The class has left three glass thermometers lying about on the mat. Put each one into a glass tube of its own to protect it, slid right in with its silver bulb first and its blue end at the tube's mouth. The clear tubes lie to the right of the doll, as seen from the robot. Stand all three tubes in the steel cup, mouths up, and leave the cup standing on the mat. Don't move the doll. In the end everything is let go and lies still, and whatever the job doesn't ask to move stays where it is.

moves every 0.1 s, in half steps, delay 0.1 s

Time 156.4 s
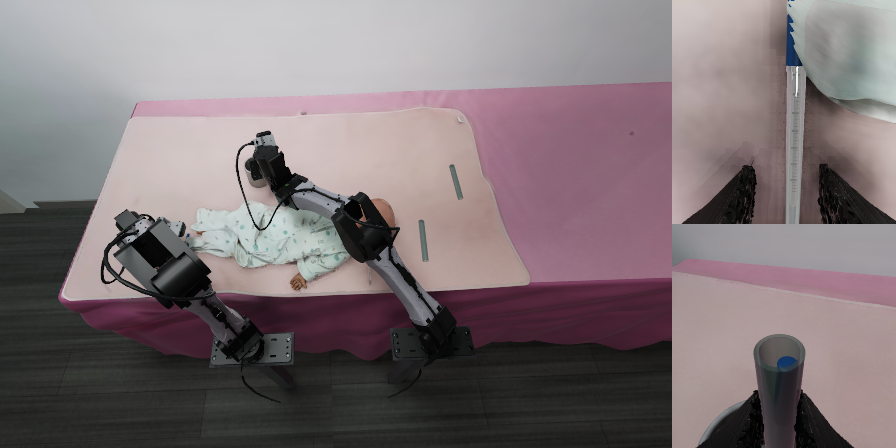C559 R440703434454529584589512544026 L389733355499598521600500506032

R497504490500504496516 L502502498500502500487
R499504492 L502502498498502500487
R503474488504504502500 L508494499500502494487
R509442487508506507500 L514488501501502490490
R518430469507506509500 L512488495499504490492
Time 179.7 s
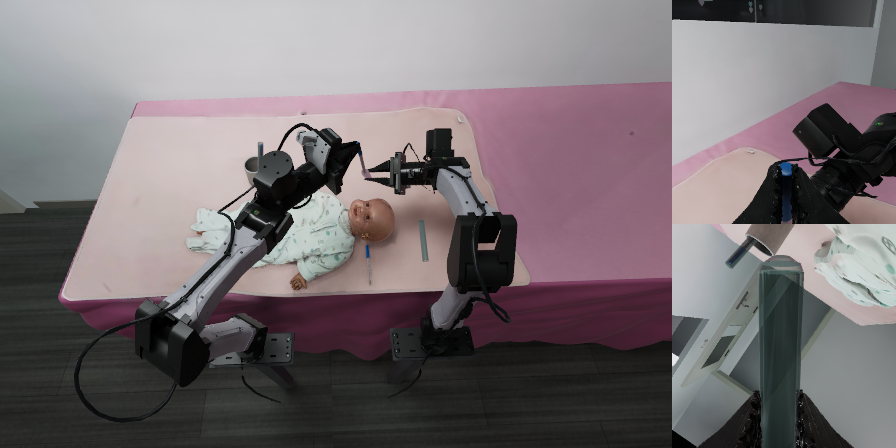C559 R519679392407531521499554416017 L513633375579493561562500421007

R497482486504498500500
R495480482504498500500
R493478479504498500500
R494484475494500500500
R494490473484502499500
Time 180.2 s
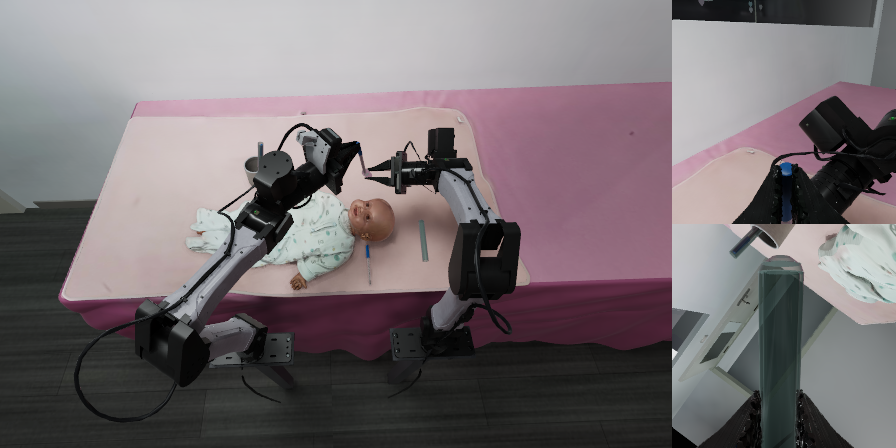C559 R519675390407530522499558418017 L513633375579493561562500421007

R496500470462506499500
R497506462444508498500
R497498458434510499500
R495482456434510497500
R491462457440510498500
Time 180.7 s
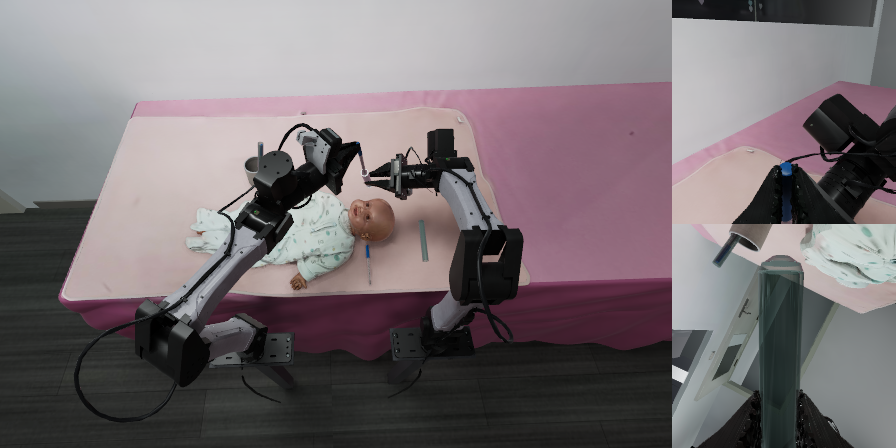C559 R518674385409536519495536407017 L513633375579494561561499421007

R491452459446510498500
R487438461458506499500
R484424465468504500500
R484420473482502501500
R486420477490500501500
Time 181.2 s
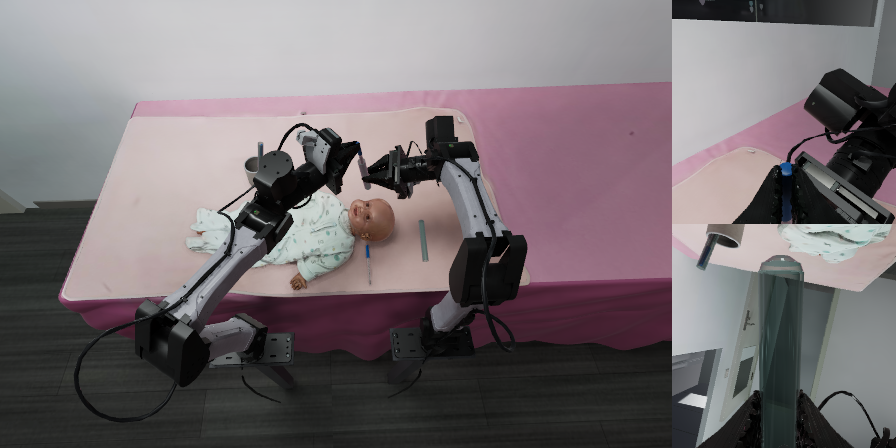C559 R516663381409539515492519402017 L512633376578493562562500421007

R489438481494500500500
R491456485496500500500
R495476488
R497486490494500500500
R499486492
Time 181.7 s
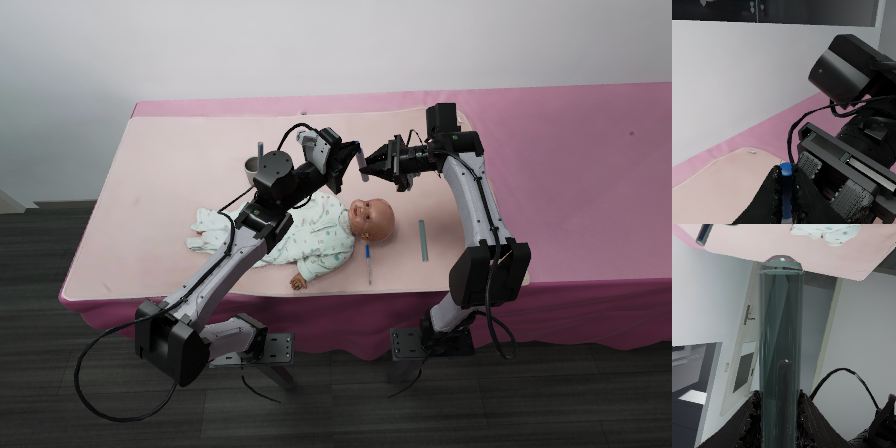C559 R514656380409539516492520402017 L512633376578493562562500422007

R499486492
R499486492
R499488492
R498492494
R498500496
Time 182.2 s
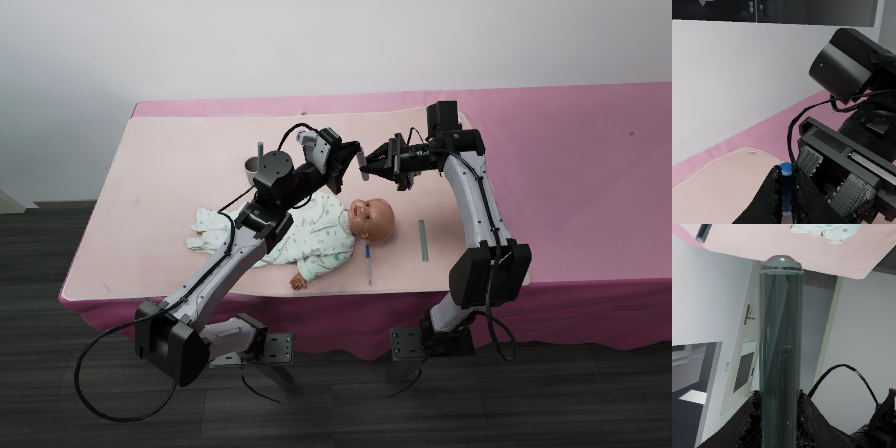C559 R514654379409539516492520402017 L513633376579493562562500421007

R498502498
hold
hold
R500504502
R500504502
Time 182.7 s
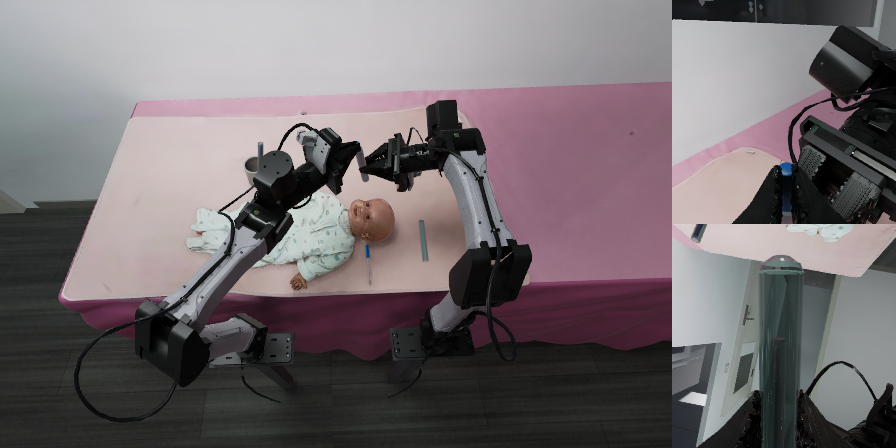C559 R514654378409539515492518402017 L513633375579493561562500421007

R500504504
R500504502
R500504502
R500504502
R500504502 L497518510498494506533
R500504502 L495536518493490512533
R500504502 L495534516489492517519
L497530512486492521500
L497540508478492532500
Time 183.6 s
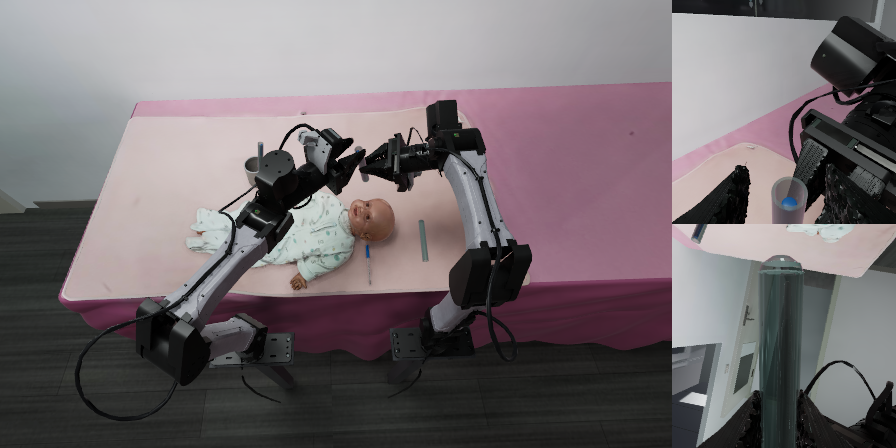C559 R514654378409539515492518402017 L513635376579498562562499421039

L496550504471494540500
L496562502464494548500
L494574502460494553500
L498564500462496549500
L500552498467498544500
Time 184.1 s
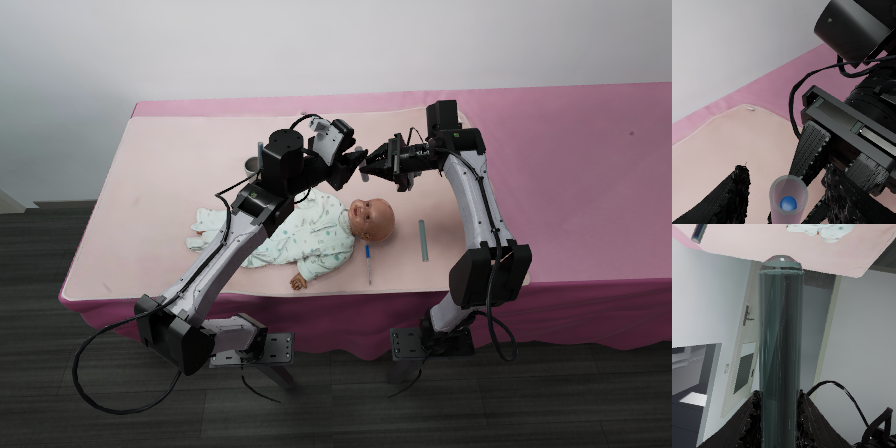C559 R514654378409539515492518402017 L514636377577519560562499421039

L502536498478500530500
L504522500487500517500
L500522498491500511500
L498518498495498510500
L496512498497498510500
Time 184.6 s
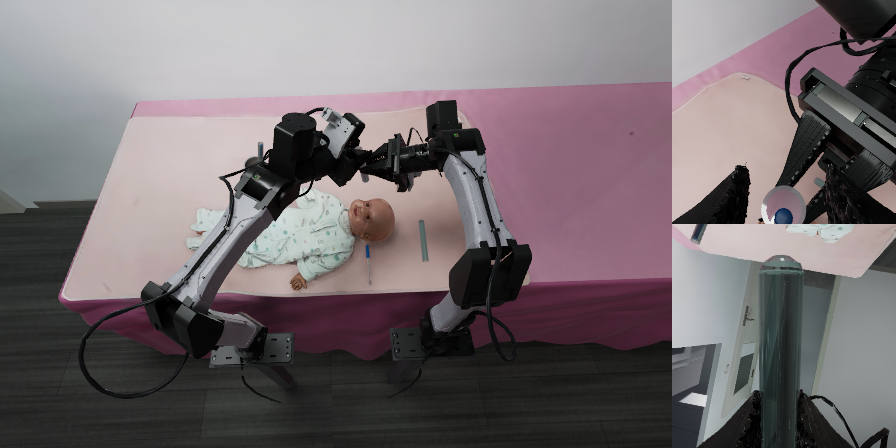C559 R514654378409539515492518402017 L516638378576533557561498421039

L496510496497498508500
L496510498497498508500
L494512498497498508500
L494510500499498508500
L496506502
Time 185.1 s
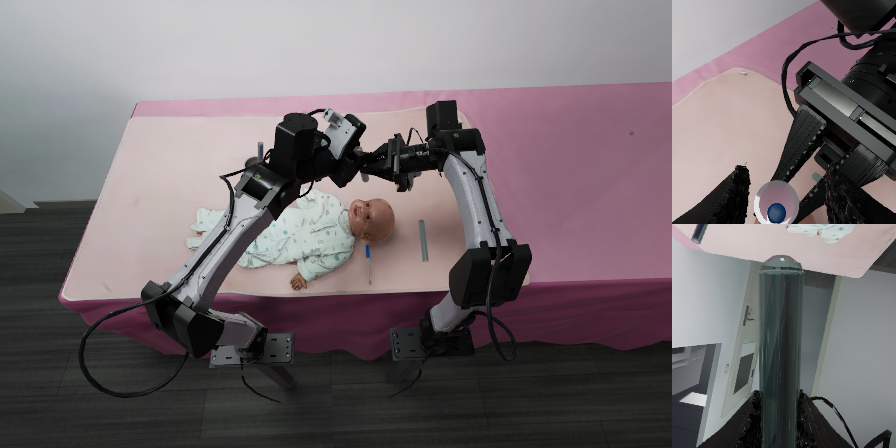C559 R514654378409539515492518402017 L516639377575535556560498420039

L498504502
hold
hold
hold
hold
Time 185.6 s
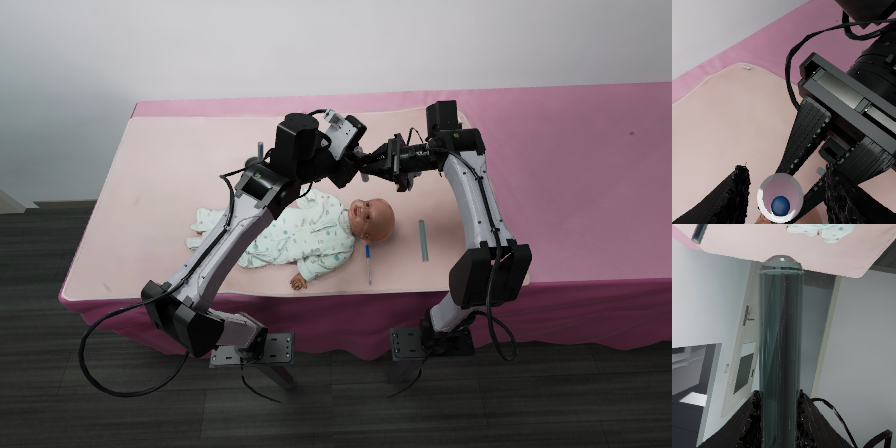C559 R514654379409539515492518402017 L516640377574537557561499421039

hold
L500498502500500498494
L500500502500502498494
L500500502500502498487
L500502504500500498487
L500502504500500498487
L500500504500500498487
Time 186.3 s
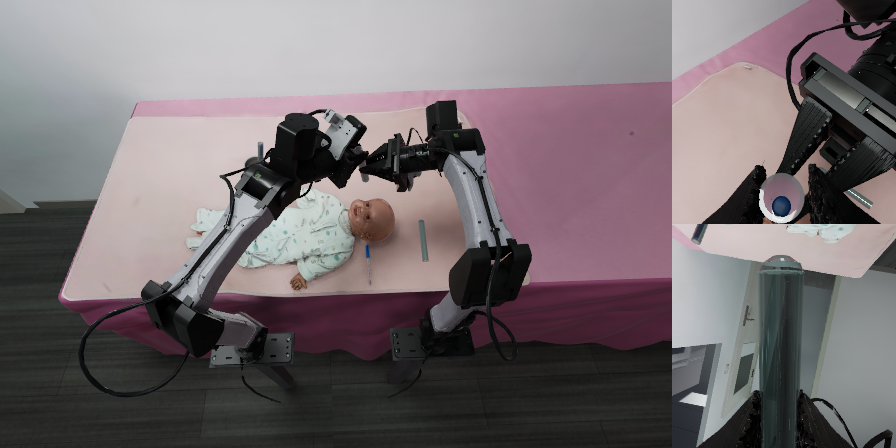C559 R514654379409539515492518402017 L516640377573537557562500421021

L500500502500502498489
L502500500500502498490
L502500498500502498494
L504500498500504498494
L502500498500502498494
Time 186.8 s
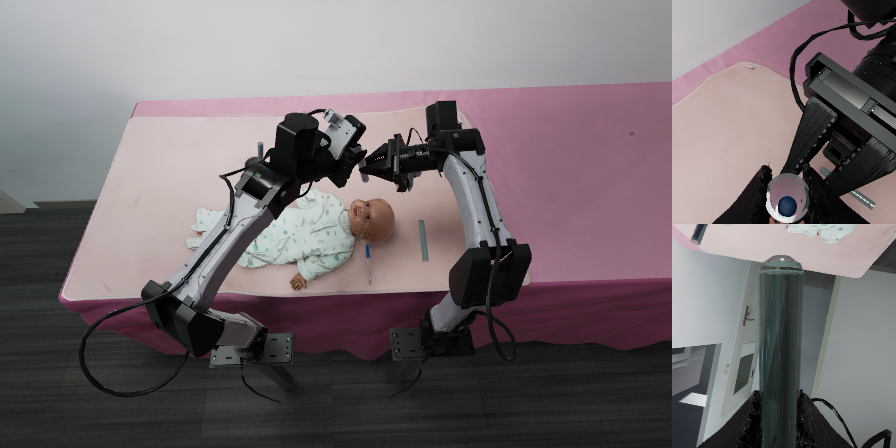C559 R514654379409539515492518402017 L515640378573537558562500422018

L504500498500504498504
L506500496
L504500496
L504500496
L504500496
L504500496
L504500496
L504500498
hold
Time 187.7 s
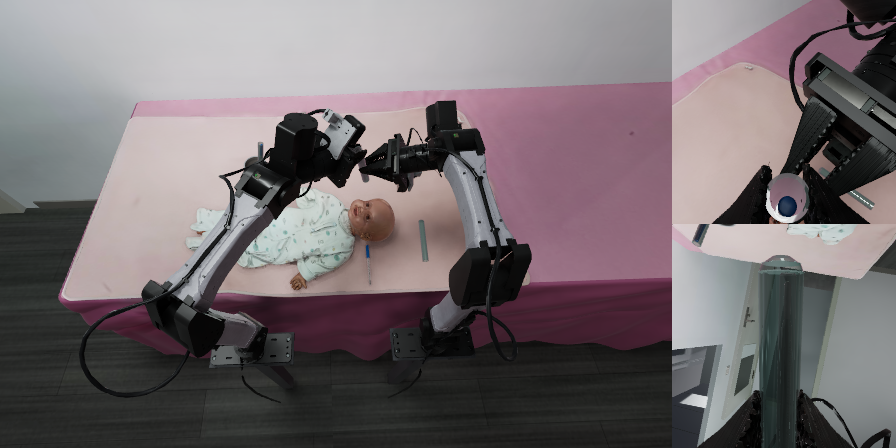C559 R514654379409540515492518402017 L515640378574536557561499421018

hold
R500508504500498500521 L502500502498498498500
R499518508498496500521 L504500504496498496500
R510516507498496498513 L502500506496496498500
R522510500498498498500 L497504510496492500500
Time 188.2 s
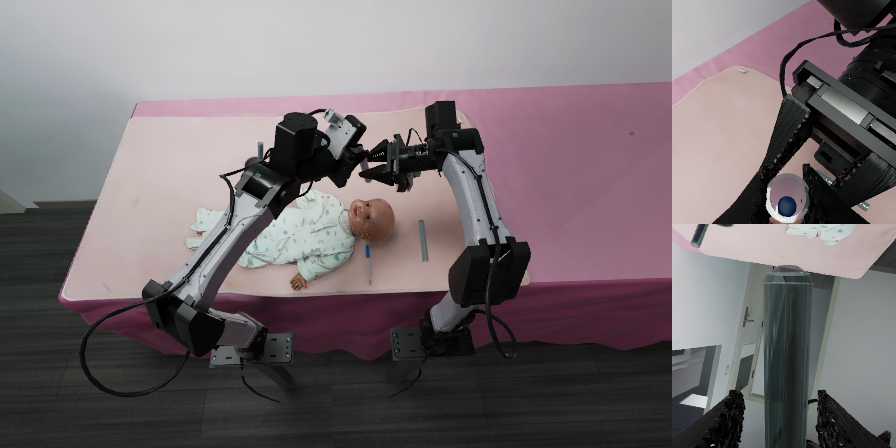C559 R514656380409540514493517402037 L517640377576535555559498419018

R537504487501498490500 L484506521498484502500
R548498479503498484500 L472504532498476502500
R539504459516488469500 L456524549494470506500
R529520438525480454500 L443546564489462507500
R513566435537470432500 L416558586485452509500
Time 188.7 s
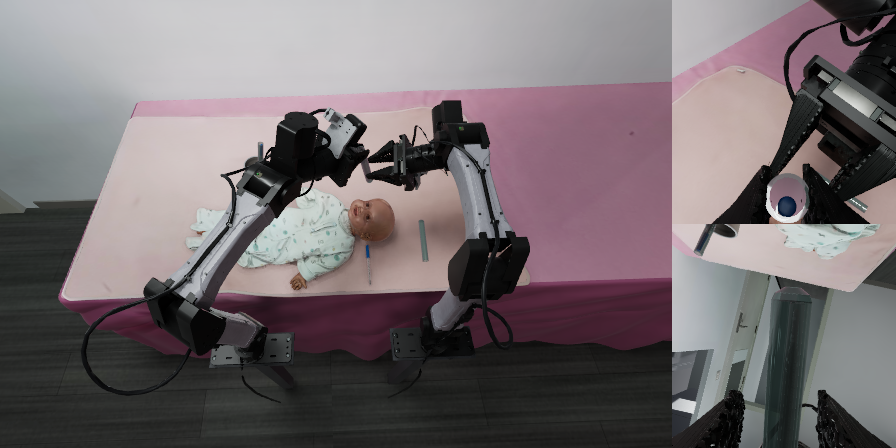C559 R519658378413547513499524403037 L515641380575536556561497421018

R506598438546464419500 L395562599485442509500
R499618426553454410500 L368562605483436509500
R507628428557452406500 L354564602481432507500
R519622437563448406500 L341570591480430505500
R530612446567446411500 L338576581478430504500
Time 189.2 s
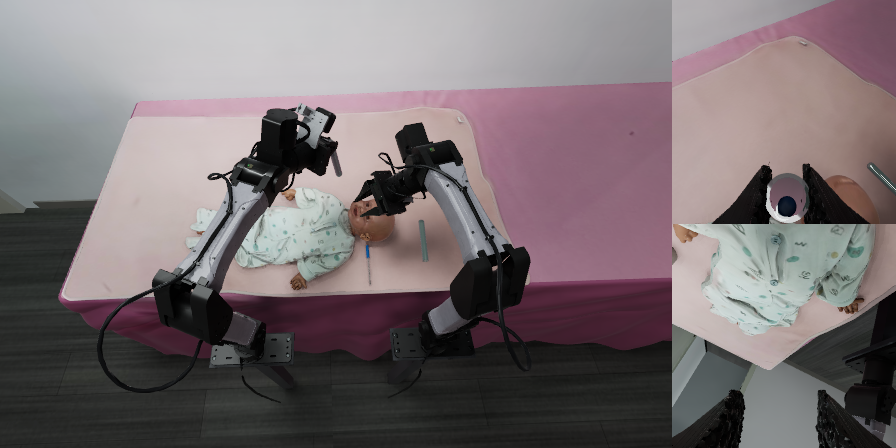C559 R514678362437578503539535415037 L497653395557545569580491440018

R543600457570446413500 L331578566478430504500
R550590468574446415500 L328576556478430504500
R556576478578444421500 L322574543480430503500
R557564488580442426500 L321572535482430503500
R554548496579444434500 L322562527486432505500
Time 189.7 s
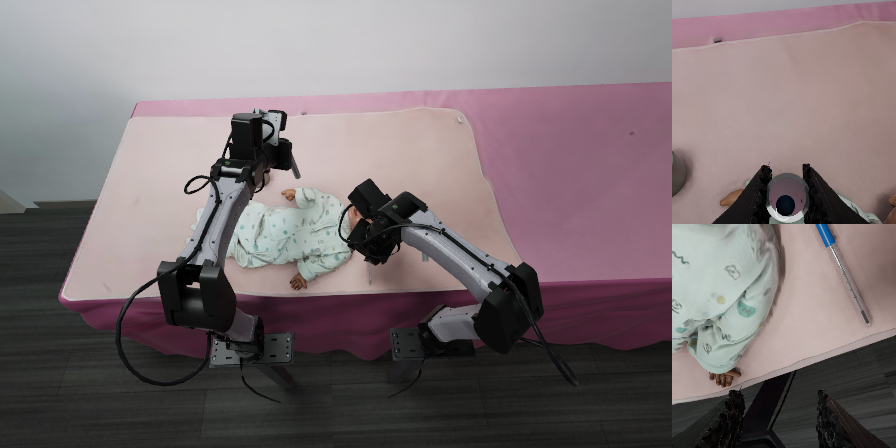C559 R516703343480597515588525460037 L464669407528556578596484477018

R550534502578444441500 L324550523489434507500
R544522503568454453500 L344540517491444507500
R542514503557462462500 L365532508491452507500
R531498508544476475500 L406516503493466508500
R526488508531486484500 L434502501497476508500
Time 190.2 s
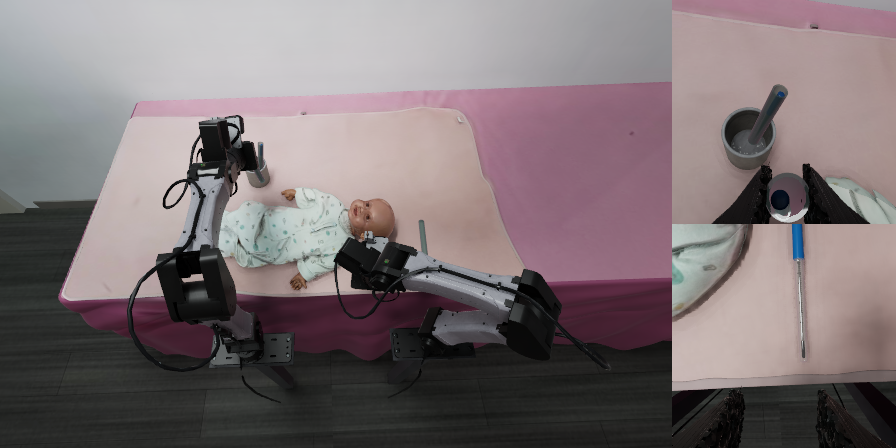C559 R522714334495592538600505500037 L439676410507560579599483504018

R519478517525496490500 L456494501499482508500
R519480519521500493500 L464492501499484508500
R521482522519502493500 L468494500499484508500
R521482520519502493500 L468494500499484508500
R519484519517502493500 L468494500499484508500
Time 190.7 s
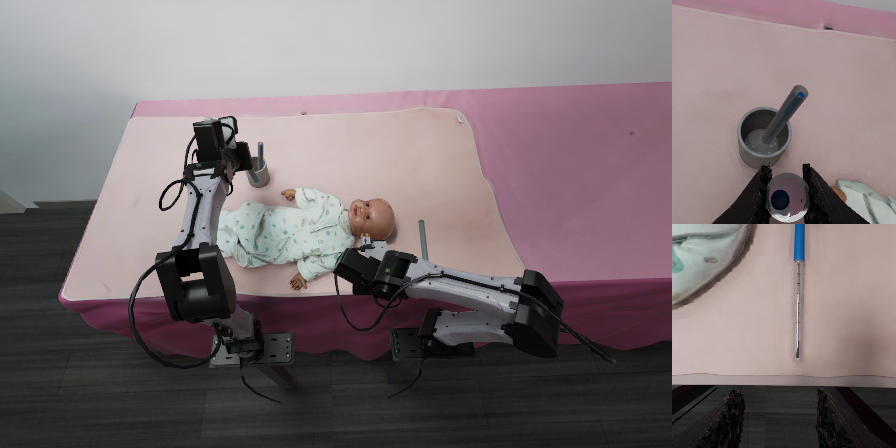C559 R522714334495591541600504503037 L438676410506560580598483505018

R519484519517502493500 L468494500497484508500
R519486517515502493500 L470494500497484508500
R515490513510502495500 L474494500498486506500
R514496507506500494500 L482494499498490504500
R510500503504500494500 L488496497498494502500
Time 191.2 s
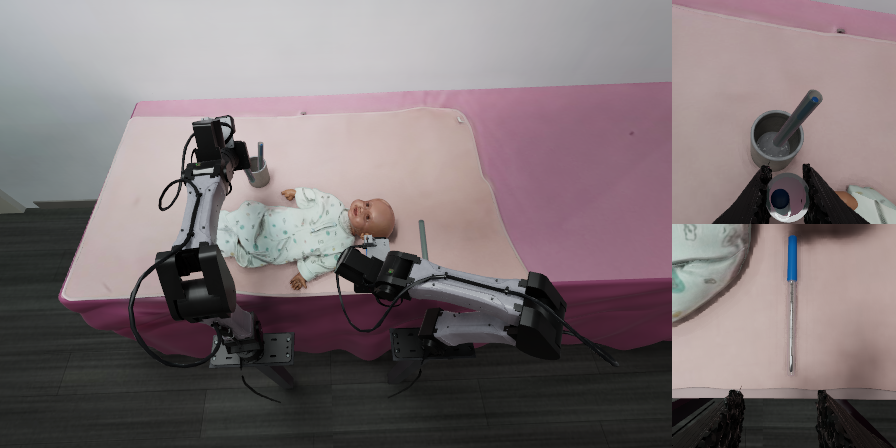C559 R523711337496588547600503503037 L435676411500560580599486510018

R508502501 L494502496
L500506496
L502506496
L504504498
L504502498
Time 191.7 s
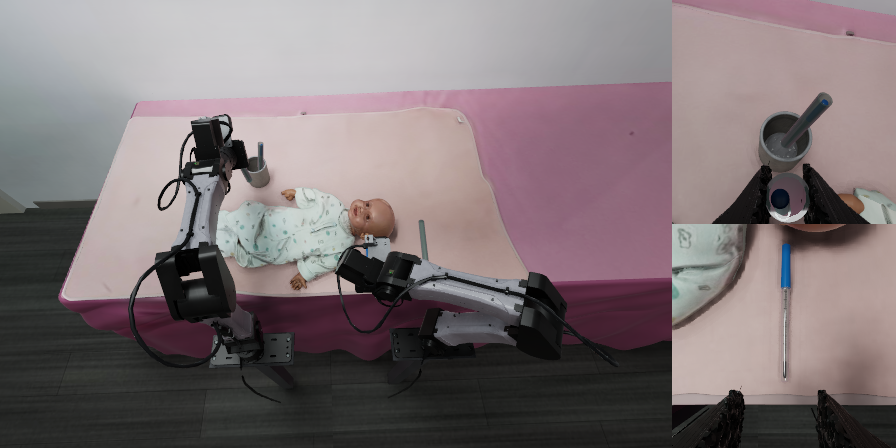C559 R524711337498587549600501502037 L434676410498561579598487512018

hold
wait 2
R502508496496500496500 L499486520506500500500
R504516496495500492500 L491474537510500501500
R504516496494500494500 L487478567510500501500
R504514496494500494500 L484488585508500501500
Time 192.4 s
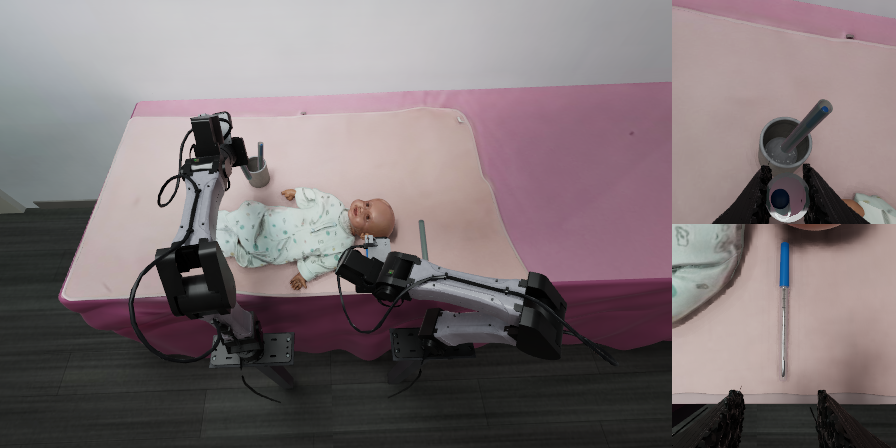C559 R524712337499588548600500503037 L433674415498560580598487512018

R502510496 L483498597508500501500
R500508498 L483500601508500501500
R496508500 L484502587510500501500
R492506499498498500500 L487500573514500501500
R477516508497494508500 L491528541510500501500
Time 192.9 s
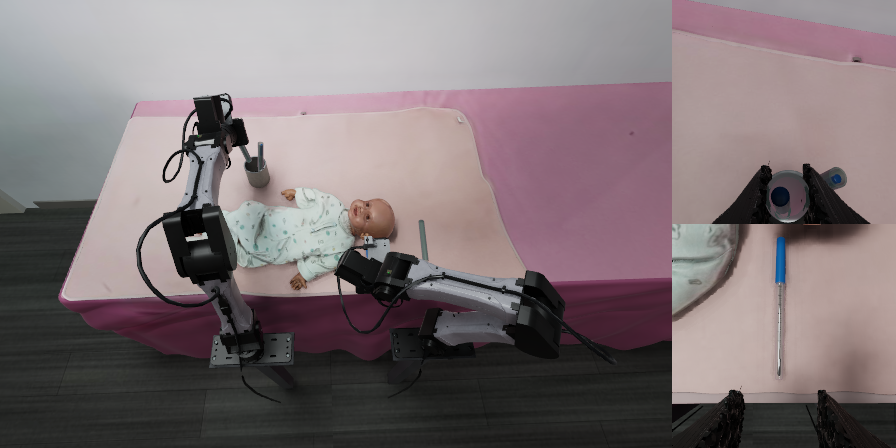C559 R524713337500588548600498503037 L430678432498560580598487512018

R463524517497492516500 L494552522508500501500
R461552535499490518500 L495562512506500500500
R460572555503492520500 L495576508
R472580554505496516500 L493574508
R476574550505498514500 L491570507506500500500
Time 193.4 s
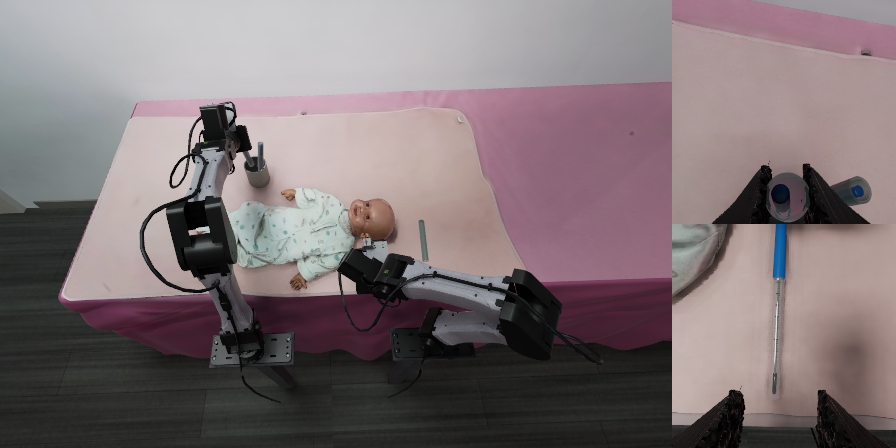C559 R526726340501589545600497505037 L430688434498560580598487512018

R477554536505500514500 L494564504504502500500
R482544523503500510500 L496558500502502500500
R477518518505498512500 L498538500
R500500500500500500500 L500500500500500500500
R500500500 L500500500
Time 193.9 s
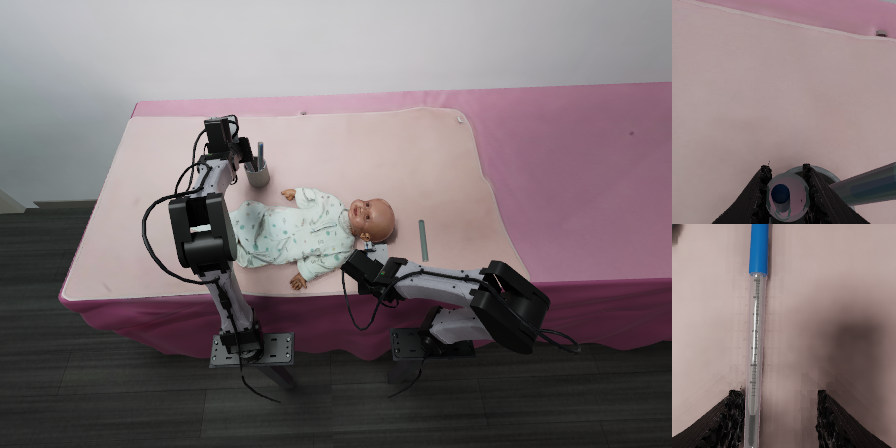C559 R527732343500589546600497505037 L429697433498561579598487513018

R502500496
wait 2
R504498502500502500500 L502504502
R504496504500504502500 L502506504506502500500
R493490514504504506500 L502508504506502500500
R481484519507502513500 L502510506508502501500
R483494519505502510500 L502520502504502500500
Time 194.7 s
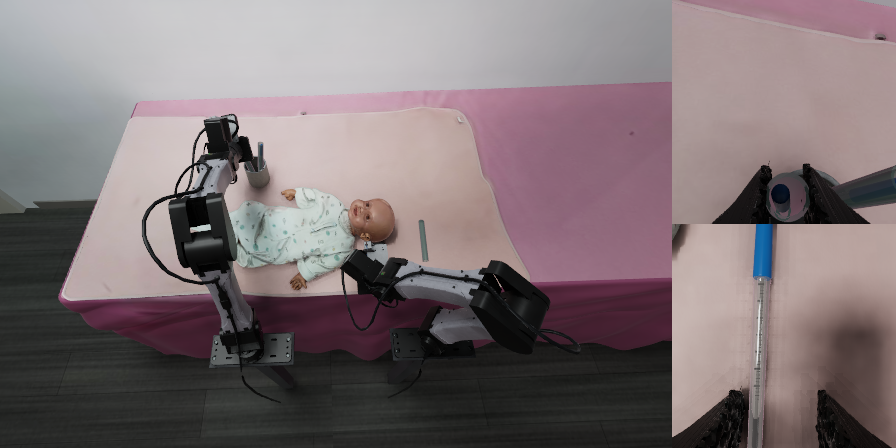C559 R527732343500589546600497505037 L429696434498560580598487513018

R487504515505502508500 L502526498
R485506517505502510500 L502526498
R483508517505502510500 L502524498
R487510513503502508500 L502522498
R491512511502502506500 L502520498
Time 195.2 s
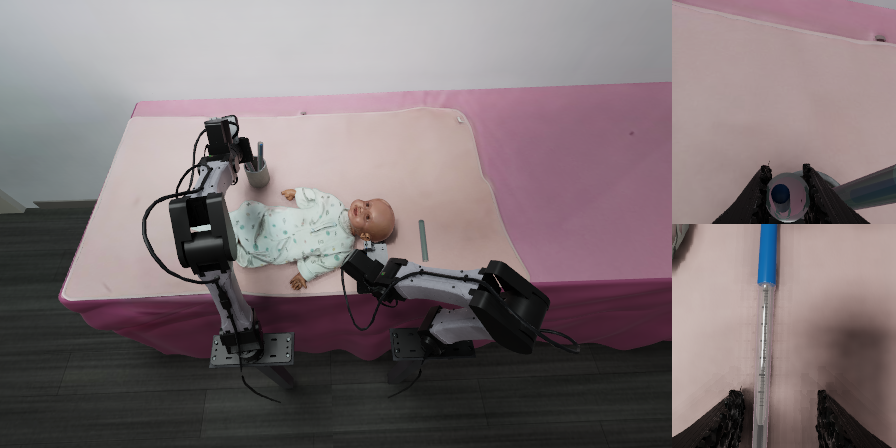C559 R526732344499588547600498505037 L429697434498559580598487513018

R491508507 L502518498
R489504507 L502514498498502500500
R492504505 L500506500
R492504505
R492504505
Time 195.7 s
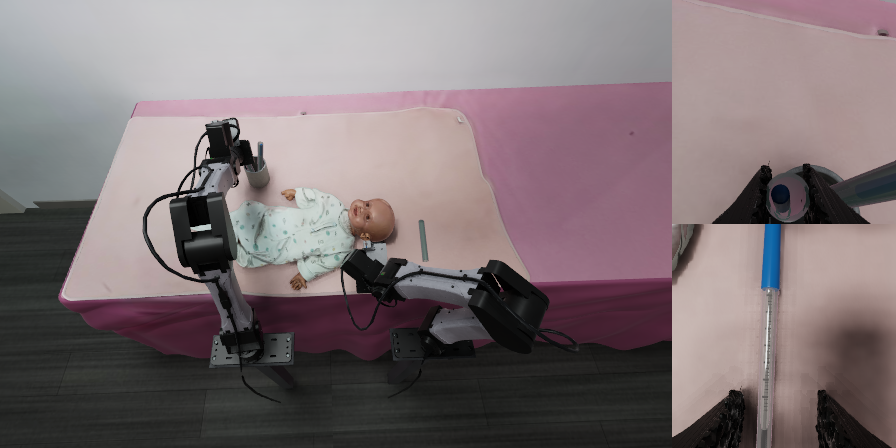C559 R526732344499588547600499505037 L429699433498560580598487513018

R492506505
R492504505
R492504505
R492504503
R494504502
R496504502
R496504502
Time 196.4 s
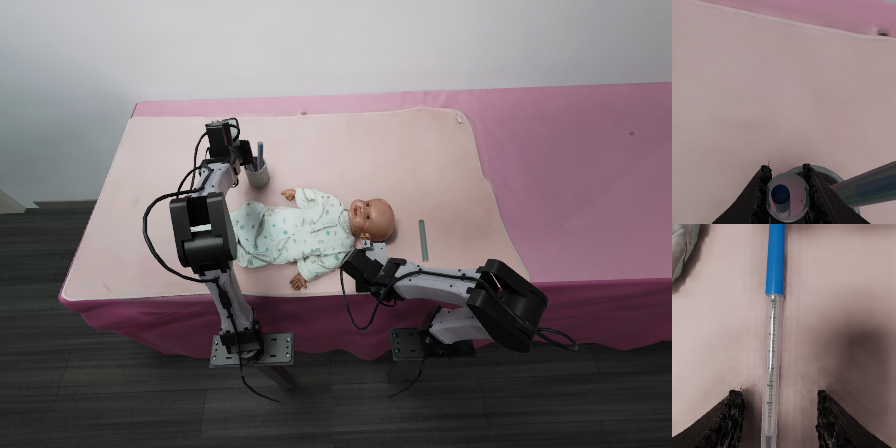C559 R525732345498588548600499505037 L429699433498560580598486513018

R496504500
R496504500
R496504498
R498504498
R498504498
R498504498
R498504498
R498504498
R502496502500502498494 L497512492494500500522
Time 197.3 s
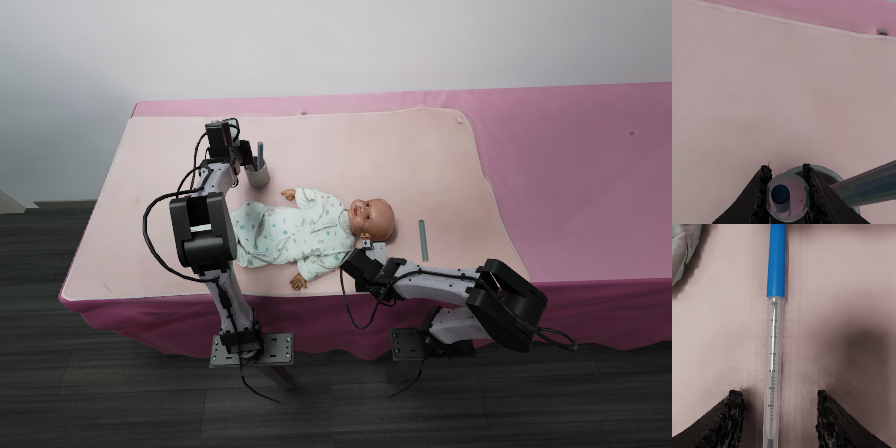C559 R525732345498587548600500505037 L429699433498560580598486512018

R506488504502506496494 L493524481488500497522
R510488503502506494487 L495524482488500497514
R512488503502508494487 L503524484488500497500
R512480501504508494487 L511502483492502497500
R514472497504508496488 L514482479496502498500
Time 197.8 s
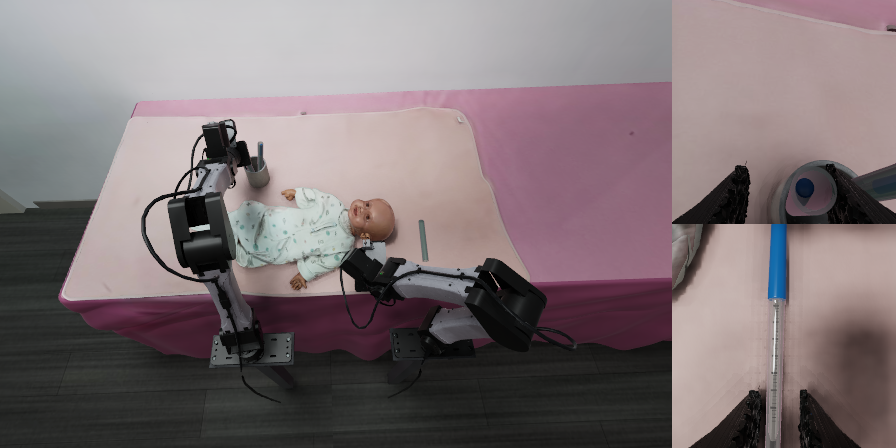C559 R525732345498587548600500503017 L427700432497562579598487514039

R519464487502508494490 L514474467496504498500
R524456478503508492493 L515464457496504496500
R522432472503502490495 L519448435493500491500
R520412469505496488495 L522440415491498485500
R520386467505478488495 L535426400486498477500
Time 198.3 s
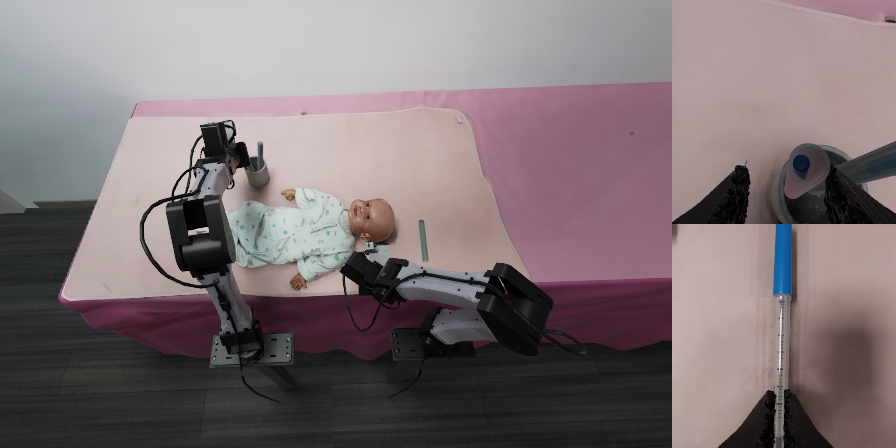C559 R528729341503589546600495502007 L427697428498564577598486514039

R525372462505462488504 L548422393480500468500
R513372457496446504500 L574440385473510454500
R500378450487436519500 L597450379470518444500
R454374473495426546500 L621472376471532434500
R414366496507422567500 L639490374473544428500
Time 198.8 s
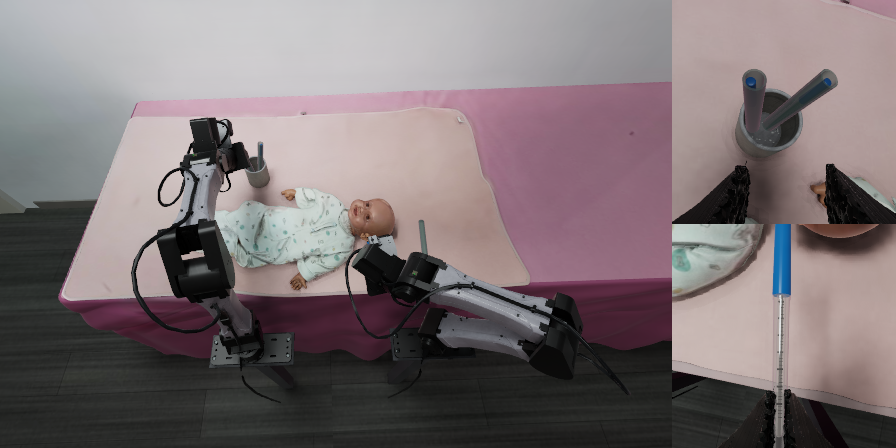C559 R527704335481588544595506529007 L438685411518570569594466509039

R391372544521422576500 L646490392491560429500
R374374583532424579500 L645492404507572432500
R396380629549432566500 L649506407499572426500
R417384652562438553500 L653510405494570421500
R447400657568444527500 L643486406470556418500
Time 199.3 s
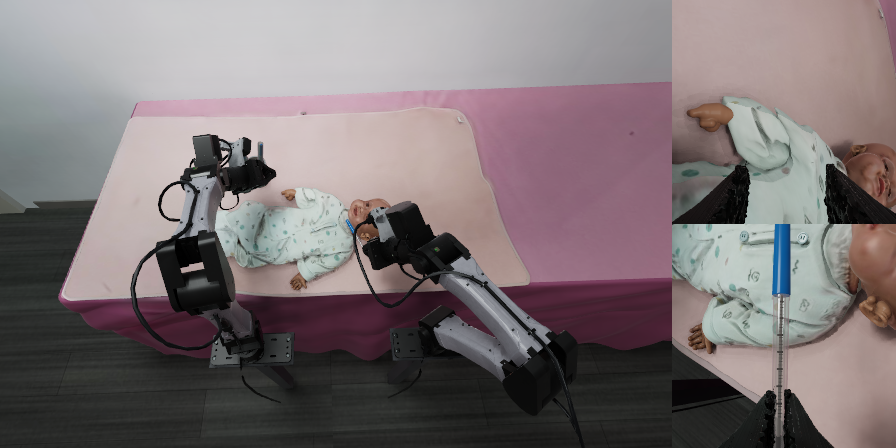C559 R517695349446576537580532551007 L459688397562558553574434485039

R463414650572450505500 L631470407446544416500
R466438608560454480500 L618464424431530429500
R471466572545462461500 L605458439426520441500
R461464539534468468500 L590460472446510464500
R455460517526474478500 L580472498465504483500
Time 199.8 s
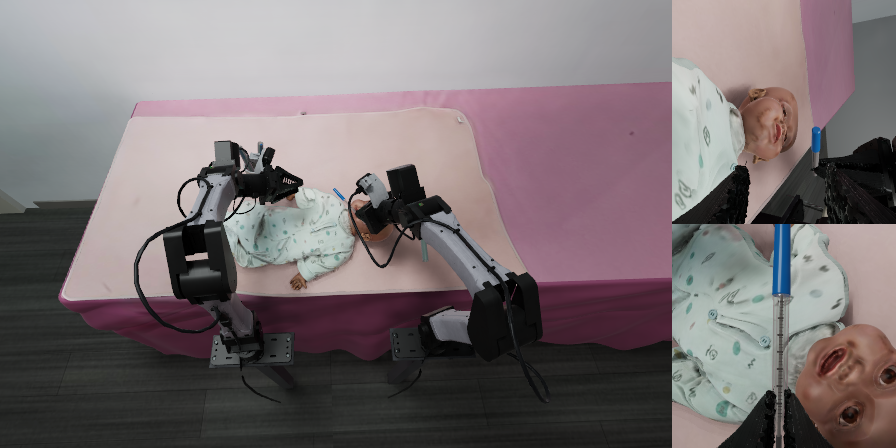C559 R513694372444573539566511574007 L481684388590537524539408494039

R468460504519484489500 L570498497475502490500
R480462503514490495500 L565520493480504493500
R488468505512494501500 L545526485484504493500
R486468505512494505500 L530528478484504495500
R485466507512494507500 L518522479486504495500
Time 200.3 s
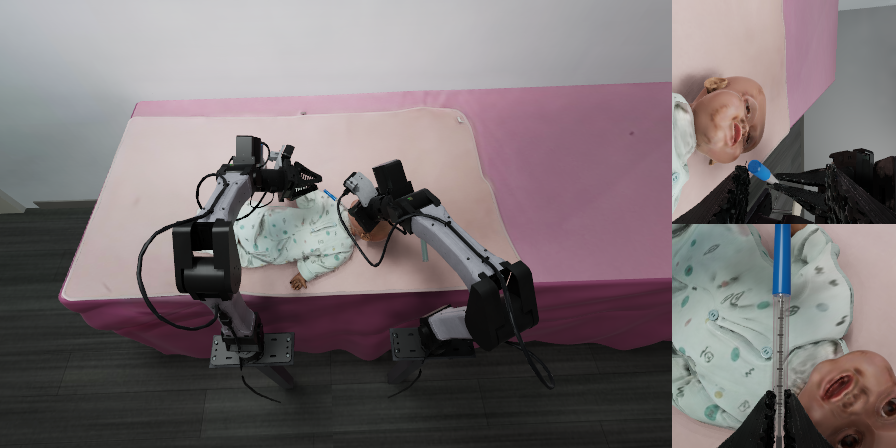C559 R510694372446575538562505578007 L491684388592534519535406499039

R486466505510494507500 L516516479488504497500
R486466505510494507500 L516516479486504497500
R484466505510494507500 L516516477486504497500
R484466505510494507500 L516516477486504497500
R485466507510494507500 L516516477486504497500
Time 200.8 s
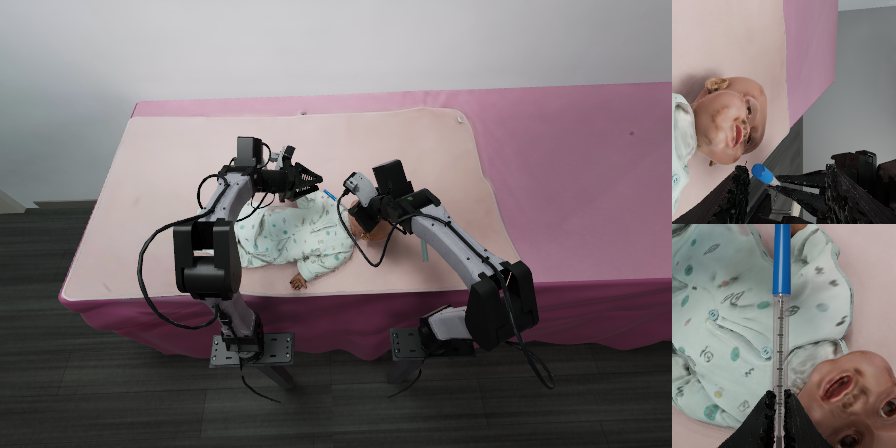C559 R510693372446575538562505579007 L491684388592534519535406499039

R486470505510496507500 L511514481488502497500
R488478501506496506500 L507508486492502497500
R492486499504498504500 L503500492
R496486502504498504500 L502496496
R498488504 L502494496
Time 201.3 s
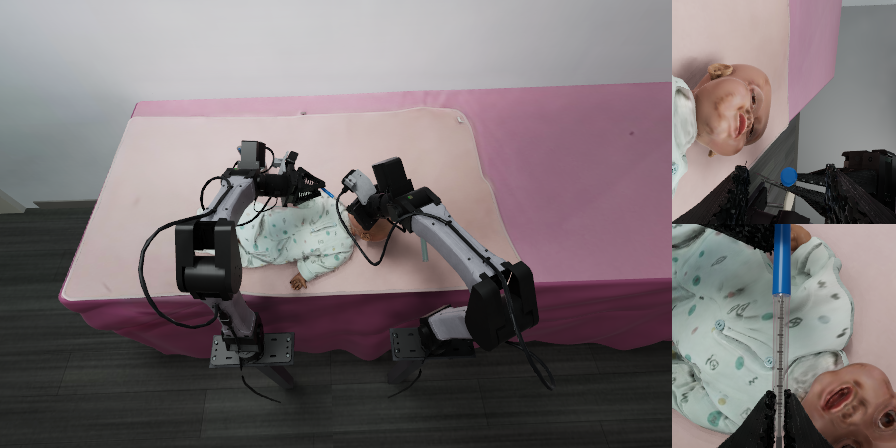C559 R509691373444573538560504580007 L492687386592535517535406504039

R498490504 L502496496
R500492504 L500496496
R500494502 L500496498
R502494502
R502496502
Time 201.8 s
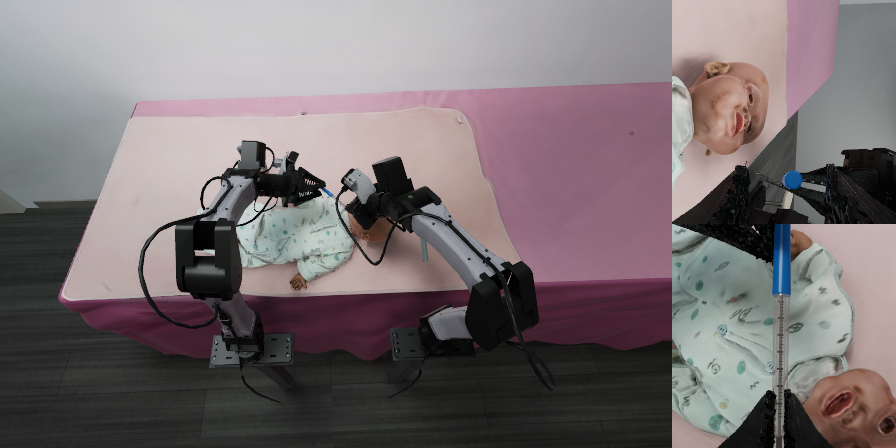C559 R508690373443572539559504580007 L493686386593534516534406504039

hold
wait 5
L504496498500500500494
L508494497500500500494
L506494496500500500487
L504494496500498500487
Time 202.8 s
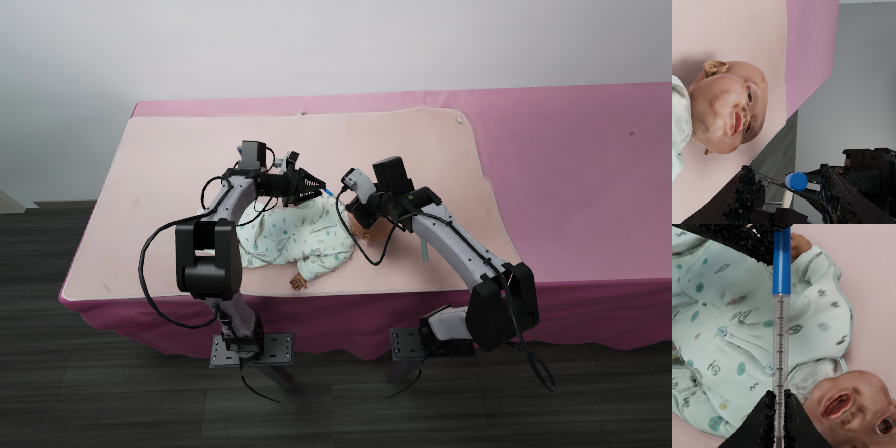C559 R508690373442572539559504580007 L494686385593534515534406504029

L502494498500498500487
L500494498502498500487
L500492498502498500489
L500494500502498500492
L500498500502498502494
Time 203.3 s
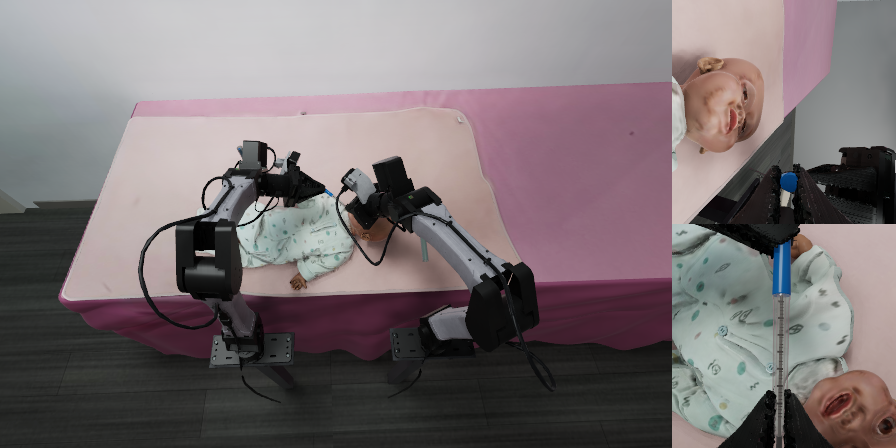C559 R508690373442572539559504581007 L494685385593533515533406504007

L500500500502498502495
L498500500502498502495
L500500502500498502495
L500500502500498502504
hold
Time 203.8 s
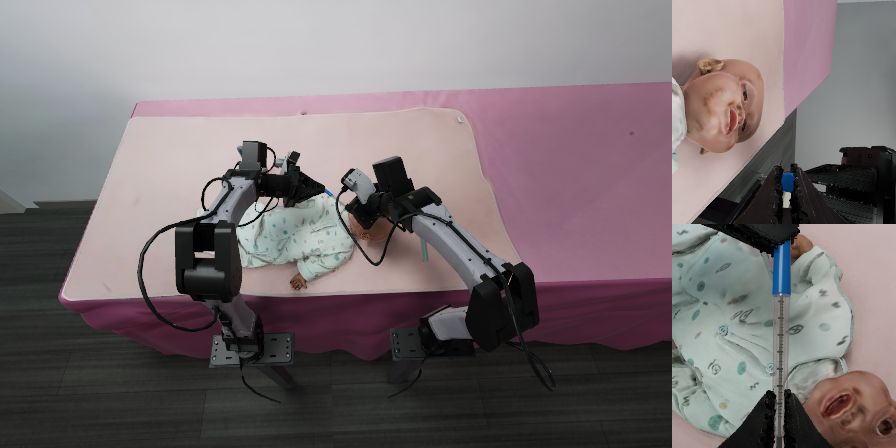C559 R508690373442572539559503581007 L494685385593533516533406503007

hold
R501488492502500504536
R501476486502496506536
R510474477498496506520
R516480469494496502500 L498500504
R539492465482502497500 L497484508520500507500
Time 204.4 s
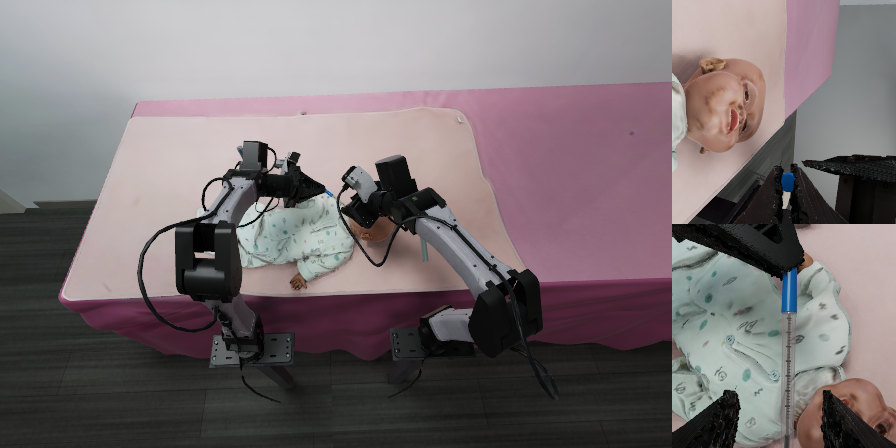C559 R508684372439567542558502582042 L494686385593534516534406506007

R559502460473508492500 L499468512535500515500
R594528475455530485500 L503448512552500526500
R619554485442548476500 L507432511566498533500
R641580490432564469500 L514404505579494542500
R655602493425576460500 L518380501591490547500
